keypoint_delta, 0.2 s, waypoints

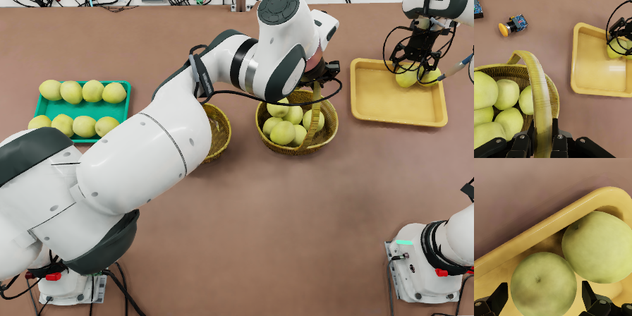R 615 897 654, 1 90 -43, 82 -26 -52, 88. L 210 665 460, 42 89 19, 91 -42 -3, 21. Camera 938, -1 94 35, 100 1 0

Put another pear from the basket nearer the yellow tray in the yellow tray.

R491471506496501506501499498 L500500500481509501519491499
